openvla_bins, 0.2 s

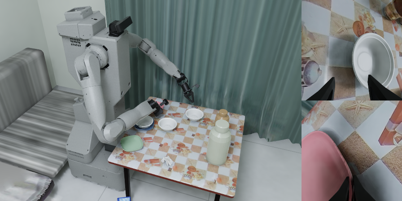R 68 85 2136, 31 24 92, 51 77 -38, 6. L 327 5 2144, 44 89 -9, -29 4 -96, 45. Camera 1303, 0 -83 -56

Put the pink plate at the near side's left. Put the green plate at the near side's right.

128 127 128 128 129 126 57 128 128 128 128 128 128 130
